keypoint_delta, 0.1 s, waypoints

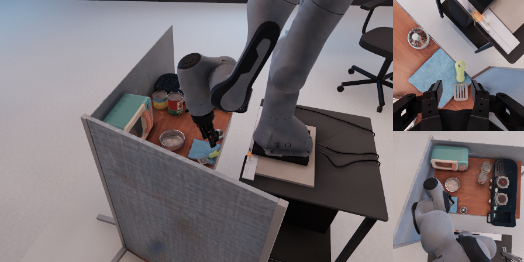R 48 736 766, 20 98 7, 48 -4 -88, 44. Camera 836, 0 67 74, 100 -1 0

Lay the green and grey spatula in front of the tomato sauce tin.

R501508498497500503502500496
